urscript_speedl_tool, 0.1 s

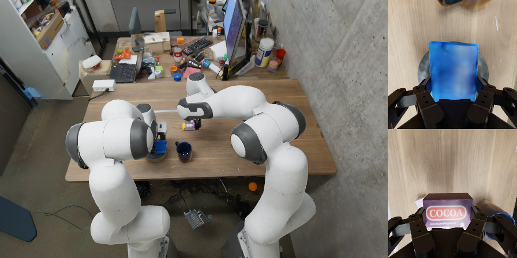R 7 989 734, 0 100 0, 5 -1 -100, 65. L -225 1081 639, 0 100 0, 5 0 -100, 70. Camera 1152, -1 82 57, 100 1 0

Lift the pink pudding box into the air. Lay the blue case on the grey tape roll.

speedl(in_tool([-0.016, 0.010, -0.001, 0.00, -0.02, 0.06]), a=5) # right
rq_move(182) # right
speedl(in_tool([0.004, -0.003, 0.021, 0.00, 0.00, 0.00]), a=5) # left
rq_move(165) # left
